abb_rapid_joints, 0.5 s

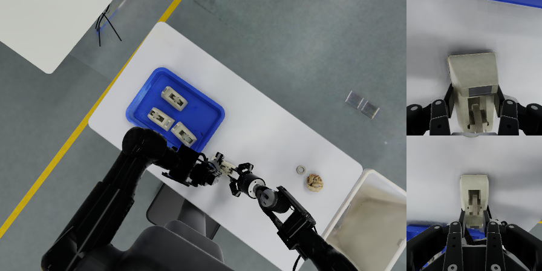R joints 65 -10 -22 72 50 -17 -20, 271 -21 99, -6 42 -91, -99 -13 0, 29. L joints -60 -3 30 -73 111 -25 14, 261 37 34, 20 -25 -95, 98 14 17, 50. Camera 306 148 1003, 3 2 -100, 56 -83 0
T_ROB_R: MoveAbsJ [65.2,-10.1,-22.1,71.8,50.3,-16.7,-20.1], vmax, fine, tool0;
T_ROB_R: g_MoveTo 29.1;
T_ROB_L: MoveAbsJ [-60.1,-2.5,29.8,-73.1,110.5,-24.7,14.2], vmax, fine, tool0;
T_ROB_L: g_MoveTo 50.4;

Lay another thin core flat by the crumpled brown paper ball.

T_ROB_R: MoveAbsJ [63.4,-6.6,-22.1,67.9,50.3,-16.6,-19.7], vmax, fine, tool0;
T_ROB_R: g_MoveTo 29.4;
T_ROB_L: g_MoveTo 8.9;
